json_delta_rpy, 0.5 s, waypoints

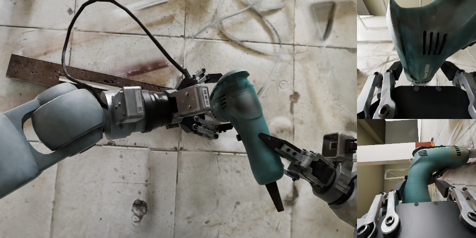R 333 -81 289, 37 93 0, 0 0 -100, 75. L 403 -57 213, 32 -87 -38, -94 -35 0, 81. Camera 295 50 716, 11 -1 -99, 17 -99 3

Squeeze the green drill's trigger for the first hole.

{"right": {"position": {"x": 0.0, "y": -0.1, "z": 0.2}, "rotation": {"roll": -0.1, "pitch": -0.1, "yaw": 0.0}, "grip": 0.33}, "left": {"position": {"x": 0.0, "y": 0.0, "z": 0.1}, "rotation": {"roll": 0.0, "pitch": 0.0, "yaw": -0.1}, "grip": 0.39}}
